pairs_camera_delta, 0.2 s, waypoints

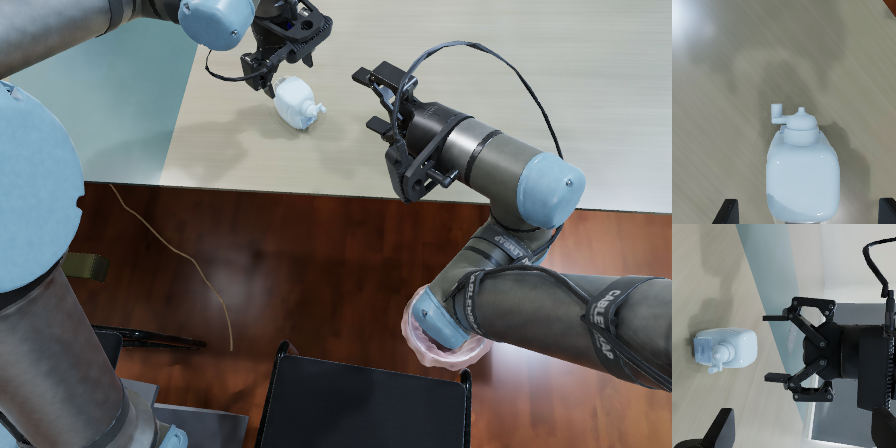R 40 -184 691, -66 -49 56, -26 -55 -79, 88. L -82 -255 836, 8 40 91, -70 67 -23, 87. Camera 765, -8 -40 -91

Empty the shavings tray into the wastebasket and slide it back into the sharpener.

R: position x=+0 y=-1 z=+0 rotation rx=+0.2 ry=-0.3 rz=+0.1 grip=+1 | L: position x=-4 y=-21 z=-47 rotation rx=+0.1 ry=+0.0 rz=+0.0 grip=+1
